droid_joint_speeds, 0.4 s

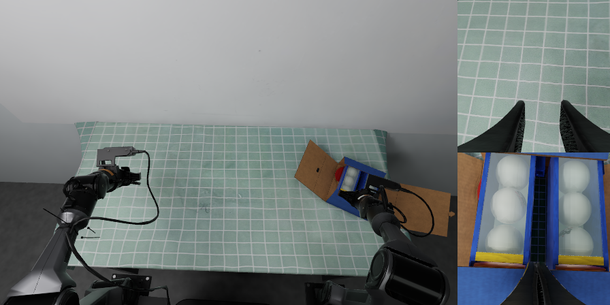R joints -23 88 -36 -5 11 6, 305 -431 81, 46 -22 -86, -38 -93 4, 0. L joints 9 76 -48 -1 33 2, 326 336 184, 58 12 -81, 11 -99 -6, 29. Camera -7 -4 911, 50 1 -87, 3 -100 0

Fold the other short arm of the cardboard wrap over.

[0.00, 0.00, -0.01, 0.00, 0.01, 0.00, 1.00, 0.00, 0.00, 0.00, 0.00, 0.00, 0.00, 0.70]
